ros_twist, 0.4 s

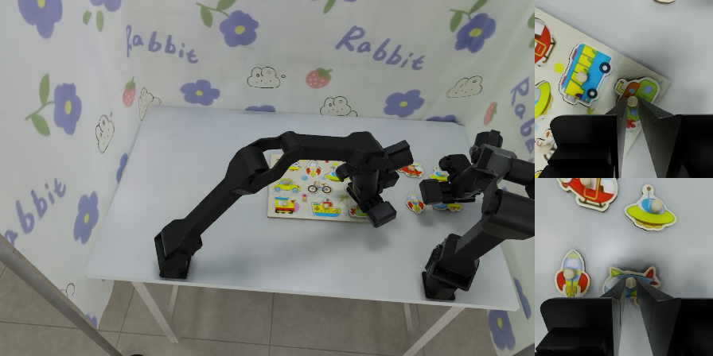R 241 -370 24, 28 5 -96, 17 -99 0, 10. L 198 -148 28, 10 -17 -98, -87 -49 0, 10. Camera -404 56 881, 62 5 -78, 8 -100 0

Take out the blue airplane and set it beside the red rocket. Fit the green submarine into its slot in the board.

right_twist: {linear: {x: 0.000, y: 0.000, z: -0.016}, angular: {x: 0.00, y: 0.00, z: 0.00}}
right_gripper: {position: 0.000}
left_twist: {linear: {x: 0.000, y: -0.001, z: -0.017}, angular: {x: 0.00, y: 0.00, z: 0.00}}
left_gripper: {position: 0.000}
